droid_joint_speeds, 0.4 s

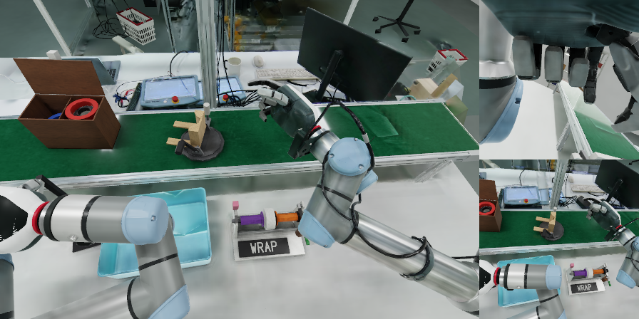R joints 45 -56 103 -207 -64 -5, 666 -40 393, 9 89 44, 83 18 -54, 96, tips 39 54 200, 47 166 207, 32 113 125, 3 132 142, -23 143 118. L joints -16 -127 -112 187 68 -55, 360 482 341, 68 46 -57, -56 83 0, 39, tips -21 90 196, -24 143 201, -19 114 125, -3 124 104, 16 127 84. Camera 154 25 818, 56 -4 -83, 1 -100 6

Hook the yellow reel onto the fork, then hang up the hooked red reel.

[0.00, 0.00, 0.00, 0.00, 0.00, 0.00, 0.00, 0.000, 0.000, 0.000, 0.000, 0.000, 0.000, 0.000, 0.000, 0.000, 0.000, 0.000, 0.000, 0.000, 0.000, 0.000, 0.54, 0.44, 0.11, -0.33, -0.14, -0.62, 0.52, 0.000, 0.000, 0.000, 0.000, 0.000, 0.000, 0.000, 0.000, 0.000, 0.000, 0.000, 0.000, 0.000, 0.000, 0.000]
